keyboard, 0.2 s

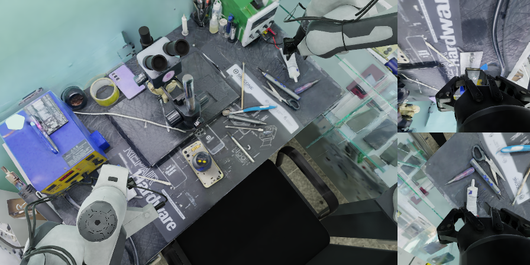R 341 865 571, 0 100 0, -100 0 -5, 56. L -249 863 109, -20 94 28, -83 0 -56, 41. Camera 937, 0 95 32, 100 0 0

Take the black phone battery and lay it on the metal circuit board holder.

R> f7 x1 L> f6 x40
